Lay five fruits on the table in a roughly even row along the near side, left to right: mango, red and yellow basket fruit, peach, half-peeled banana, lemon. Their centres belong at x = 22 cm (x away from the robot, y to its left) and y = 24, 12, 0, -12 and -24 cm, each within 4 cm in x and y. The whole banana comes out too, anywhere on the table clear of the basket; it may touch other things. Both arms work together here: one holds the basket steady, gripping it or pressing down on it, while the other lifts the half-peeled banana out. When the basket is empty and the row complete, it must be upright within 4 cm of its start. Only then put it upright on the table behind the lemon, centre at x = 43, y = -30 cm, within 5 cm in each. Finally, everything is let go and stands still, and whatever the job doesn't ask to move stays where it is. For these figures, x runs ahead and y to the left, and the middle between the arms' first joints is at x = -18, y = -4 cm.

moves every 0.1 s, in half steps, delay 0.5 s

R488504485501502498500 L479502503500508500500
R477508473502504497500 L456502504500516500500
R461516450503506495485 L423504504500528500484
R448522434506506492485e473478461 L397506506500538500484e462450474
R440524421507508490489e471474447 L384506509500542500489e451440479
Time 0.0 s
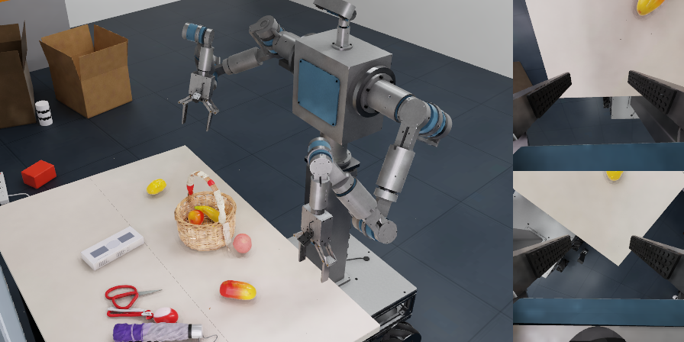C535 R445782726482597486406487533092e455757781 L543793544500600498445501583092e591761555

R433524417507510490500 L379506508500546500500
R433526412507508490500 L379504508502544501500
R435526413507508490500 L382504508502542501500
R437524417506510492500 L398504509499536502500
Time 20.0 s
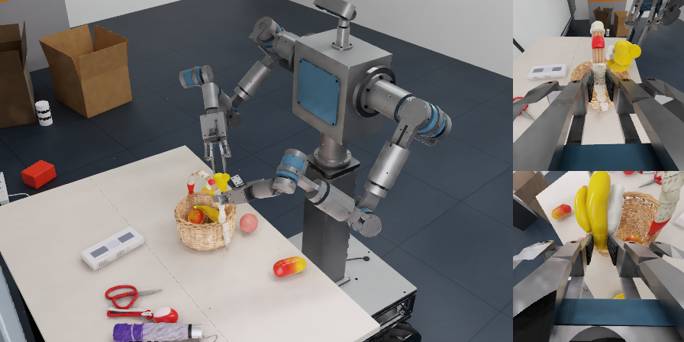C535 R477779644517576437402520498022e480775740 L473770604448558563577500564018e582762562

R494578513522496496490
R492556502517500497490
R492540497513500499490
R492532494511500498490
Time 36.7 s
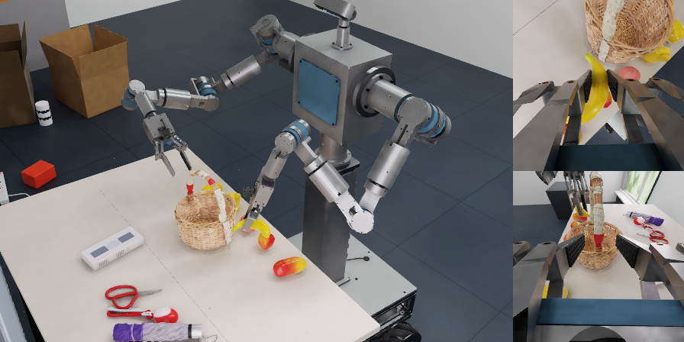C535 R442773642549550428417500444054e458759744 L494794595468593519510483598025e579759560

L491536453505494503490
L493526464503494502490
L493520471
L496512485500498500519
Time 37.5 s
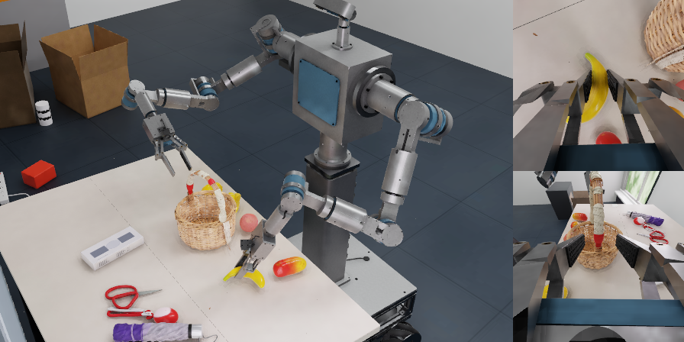C535 R442773642549550428417500444054e458759744 L488815566459589520498477597025e596765555

hold
hold
hold
hold
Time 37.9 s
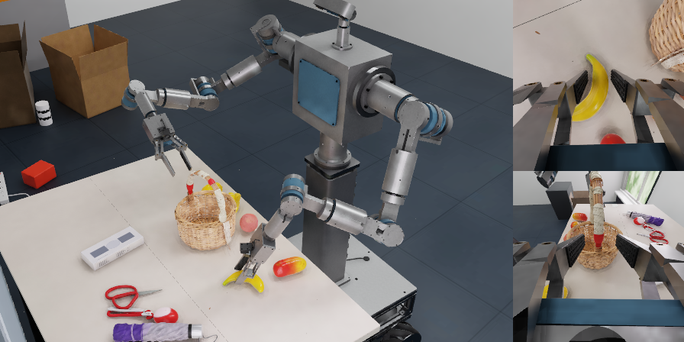C535 R442773642549550428417500444054e458759744 L489816565459589520498477597041e597765555

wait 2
R510510485502496501500 L499484497
R521520473502494501500 L499470494
R534530460502492501500 L503456492
R537536452503490502500 L506446492
R530528462502492501500 L509434489
R522518474502496501500 L516426491
R511510488502498501460 L518432495
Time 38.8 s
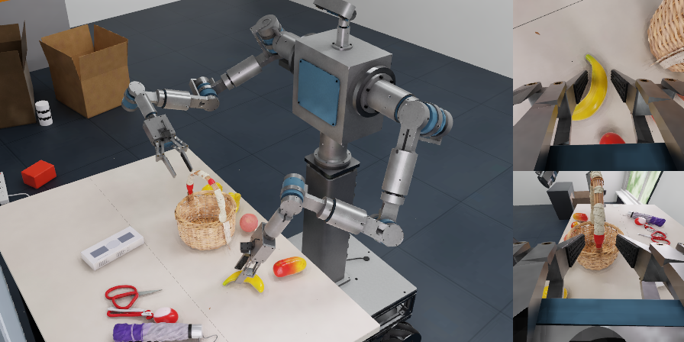C535 R444774640550549429418500443054e459758742 L489814565459589520498477597041e596764555

R503504495500498500460 L517442497
R500500500500500500460 L513458499
R500498500500500500477 L510470499
R500500500500500500484 L506484499
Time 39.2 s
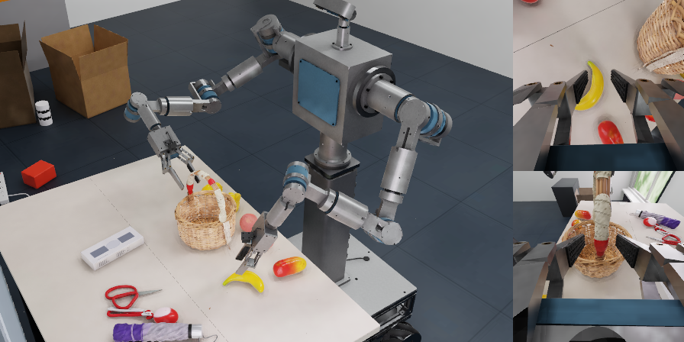C535 R450780632553551432421500438054e461758737 L491800563459589520498477597041e594760551

R500500500500500500484 L500496500
R500500500500500500484
hold
R493490500497502501490
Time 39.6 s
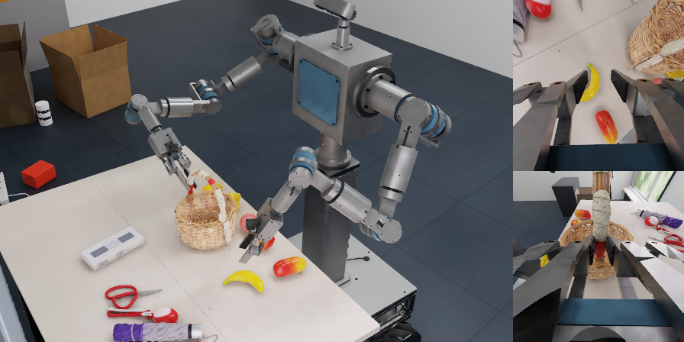C535 R451781631553551433421500438017e461758736 L494791563459589520498477597041e593756549

R486480500493506500490
R478474500491508499490
R476470501491510499490
R458452508489512498490
R446438517486514496490
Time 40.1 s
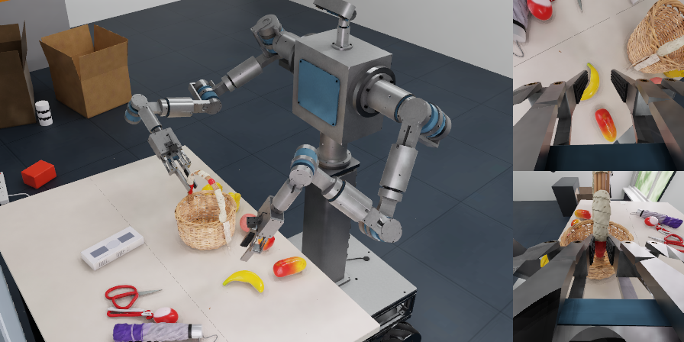C535 R451781631553551433421500438017e461758736 L494790563459589520498477597041e592756548

R432442541490512493490
R426456561496508492490
R425472577502512494490
R428486586505518496490
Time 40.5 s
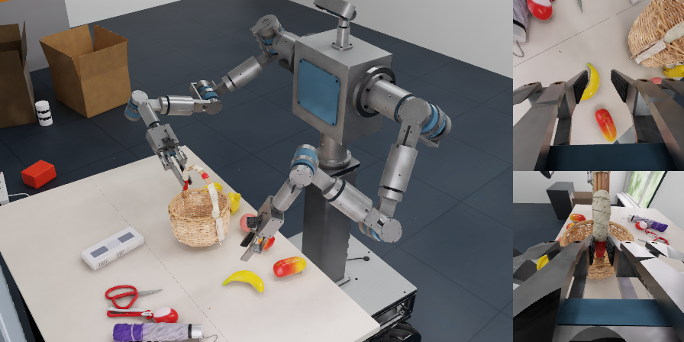C535 R445774632548546426417496444017e460758739 L494790563459589520498477597041e592756548

R431498593507524500490
R432506594507528500490
R437522590507530500490
R439532587509530501490
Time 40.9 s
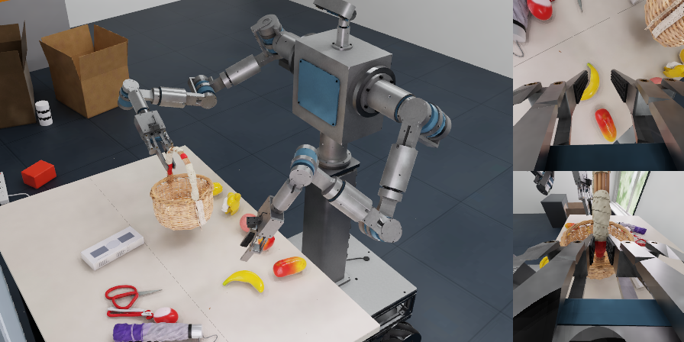C535 R429764643544541420413498451017e456756746 L494790563459589520498477597041e592756548

R454544568509522501490e521524548
R467550550507516500490
R478546533506512499490
R482542527504510501490
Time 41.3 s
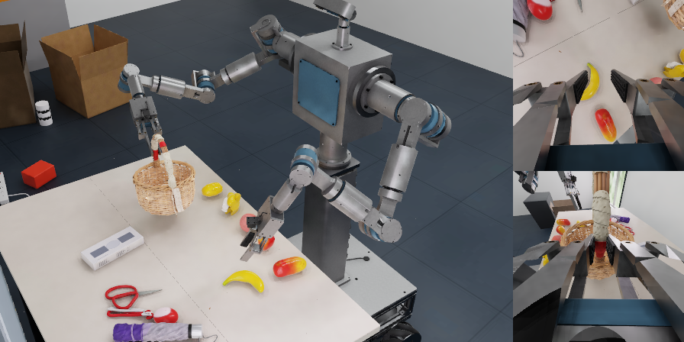C535 R416765662528545415405500469017e456758759 L494790563459589520498477597041e592756548

R487534520504508501490
R490528515504506501490
R494516508502502501540
R498504503500502500540
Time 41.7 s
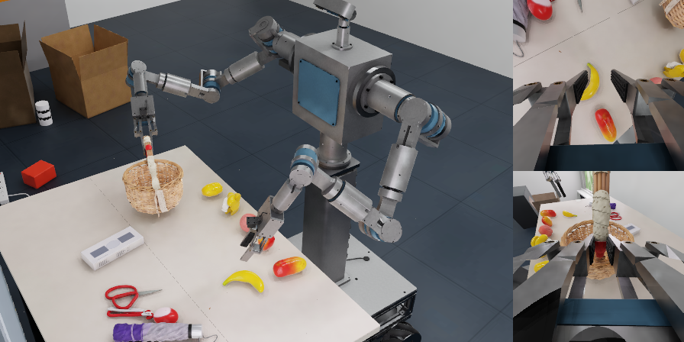C535 R408775673517550415402501481017e459763768 L494790563459589520498477597041e592756548

R500500500500502500535
R500500500500500500515
hold
hold
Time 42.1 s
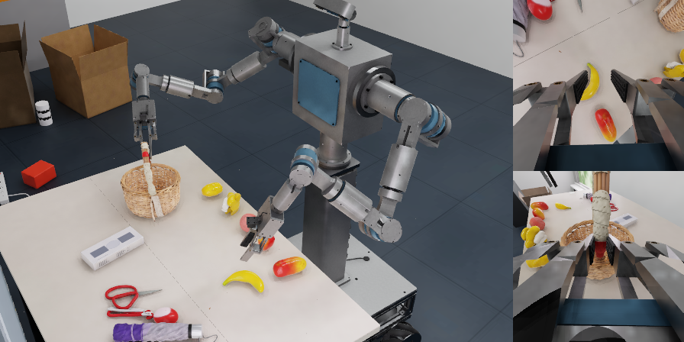C535 R406780676513552416401500485021e462765772 L494790563459589520498477597041e592756548

hold
hold
hold
hold
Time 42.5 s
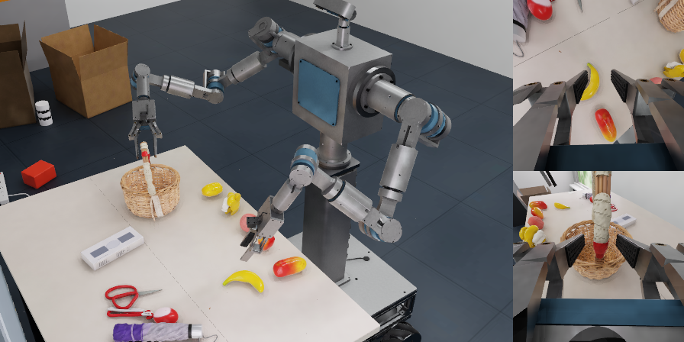C535 R406781676512552415401500485054e462765772 L494790563459589520498477597041e592756548

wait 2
R498494513
R496486528
R493474546
R493466558
R491466557
R491468549
R494476534
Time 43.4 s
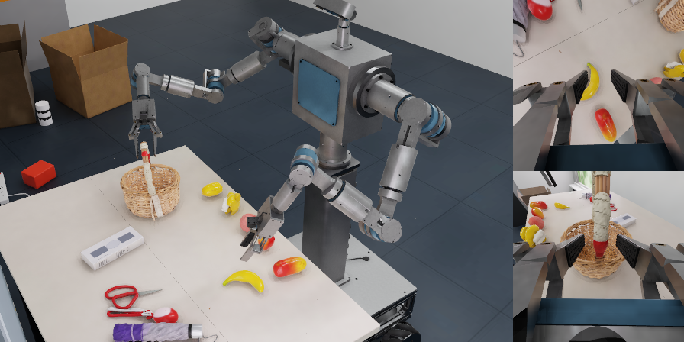C535 R405780679512552415401500485054e461765774 L494790563459589520498477597041e592756548

R496482524
R498490513
R499498504
hold
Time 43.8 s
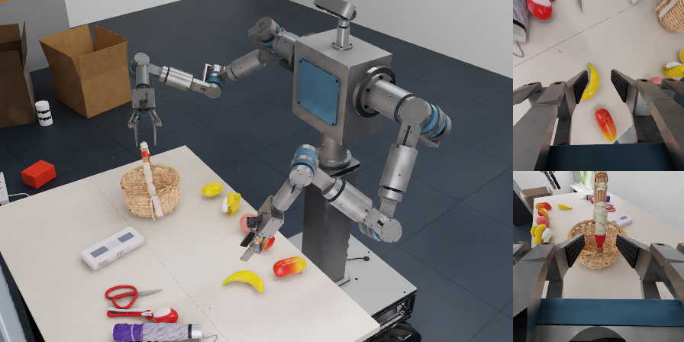C535 R404773690512552416401500485054e460762778 L494790563459589520498477597041e592756548

hold
hold
hold
hold
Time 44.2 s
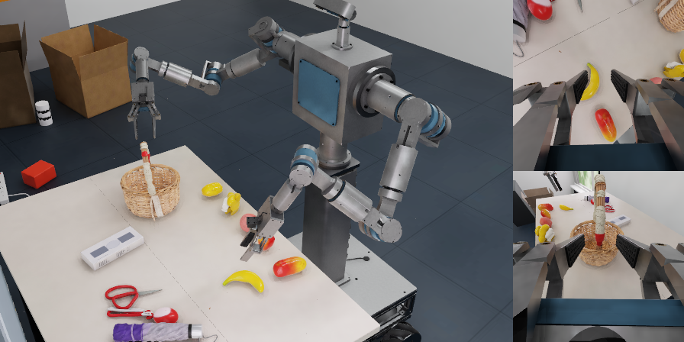C535 R403771693512552415401499485054e459760780 L494790563459589520498477597041e592756548

hold
hold
hold
hold
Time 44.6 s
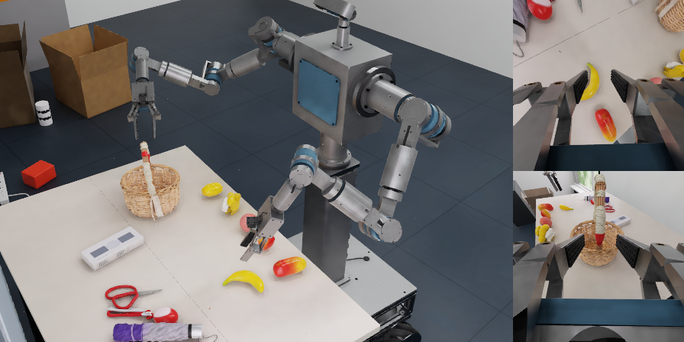C535 R403771693512552415401499485054e459760780 L494790563459589520498477597041e592756548

hold
hold
hold
hold
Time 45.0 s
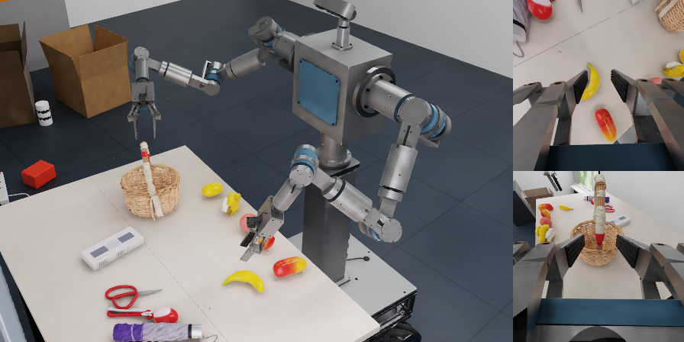C535 R403771693512552415401500485054e459760780 L494790563459589520498477597041e592756548

done
